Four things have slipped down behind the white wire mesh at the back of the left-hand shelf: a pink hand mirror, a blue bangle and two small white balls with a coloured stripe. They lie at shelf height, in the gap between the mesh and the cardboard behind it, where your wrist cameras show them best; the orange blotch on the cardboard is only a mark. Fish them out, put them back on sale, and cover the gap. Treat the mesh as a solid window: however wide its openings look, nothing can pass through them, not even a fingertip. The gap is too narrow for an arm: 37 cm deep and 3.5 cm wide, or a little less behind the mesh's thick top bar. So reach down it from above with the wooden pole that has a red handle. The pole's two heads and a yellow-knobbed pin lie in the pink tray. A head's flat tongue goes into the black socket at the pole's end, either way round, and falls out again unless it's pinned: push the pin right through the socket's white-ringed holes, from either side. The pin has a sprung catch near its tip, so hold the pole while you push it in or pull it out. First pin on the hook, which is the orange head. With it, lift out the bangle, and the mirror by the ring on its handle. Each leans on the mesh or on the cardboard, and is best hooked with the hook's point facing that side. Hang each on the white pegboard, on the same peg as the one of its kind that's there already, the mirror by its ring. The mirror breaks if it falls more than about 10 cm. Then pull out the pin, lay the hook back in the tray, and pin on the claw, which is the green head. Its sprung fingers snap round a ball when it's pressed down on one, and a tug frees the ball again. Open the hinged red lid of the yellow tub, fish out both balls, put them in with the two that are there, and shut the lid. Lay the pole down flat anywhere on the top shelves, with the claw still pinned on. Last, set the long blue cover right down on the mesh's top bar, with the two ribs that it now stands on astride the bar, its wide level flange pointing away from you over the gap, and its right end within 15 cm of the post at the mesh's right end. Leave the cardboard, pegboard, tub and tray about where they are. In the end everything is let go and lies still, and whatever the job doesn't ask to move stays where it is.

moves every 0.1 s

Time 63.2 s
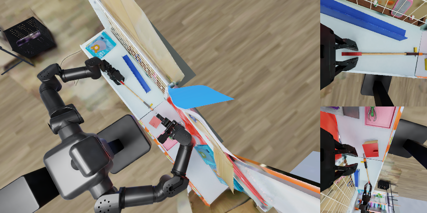C584 R498766261456579542437439549027e509692166 L418795336518596478432496427028e336702311

L501508501
L502506503
L501504501
L501502501
L500502500500500499472
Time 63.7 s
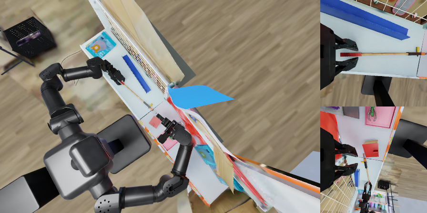C584 R498766261456579542437439549027e509692166 L418797337517596477431495427028e338703312

L500502500500499500472
L498502498500499501480
L498502498500500501484
L498502498499500500484
L498502498499500500485
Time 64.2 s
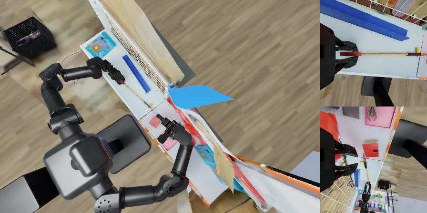C584 R498766261456579542437439549027e509692166 L419797337518596478432496427015e338703311

L498479498
L498456498
L507444503507505500490
L513445505514509499490
L516445502515511498490
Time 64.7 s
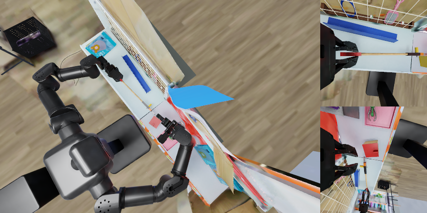C584 R498766261456579542437439549027e509692166 L420775338516598488426504433015e334699310

L517444502515511498490
L517444501515510498490e501486505
L517444501515510499490e503483507
L515444500515511500490
L517444499515511499490
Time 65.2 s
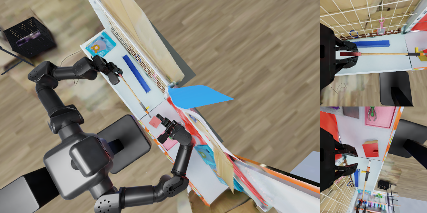C584 R498766261456579542437439549027e509692166 L427747338516598511415520451015e335693312

L519442500516511498490
L518442499516511498490
L517441498516511498490
L517441497516511498490
L517441496516511498490
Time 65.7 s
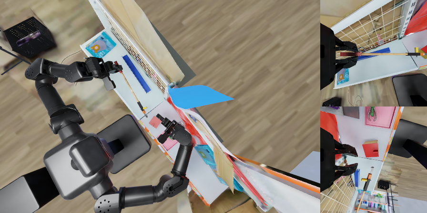C584 R498766261456579542437439549027e509692166 L434722338522593531409531473015e339686316

L517441496516511498490
L516441495516511498490
L515442493516510499490
L515442492516510499490
L515442492516511498490
